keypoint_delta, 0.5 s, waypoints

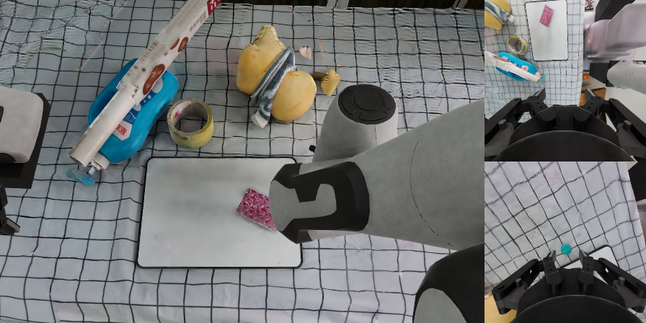R 150 819 319, 0 100 -1, -47 -1 -88, 52. L -273 545 227, 0 100 2, -4 2 -100, 85. Camera 869, 0 90 44, 100 0 0

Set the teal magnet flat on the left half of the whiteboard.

R499529501503500504499500496
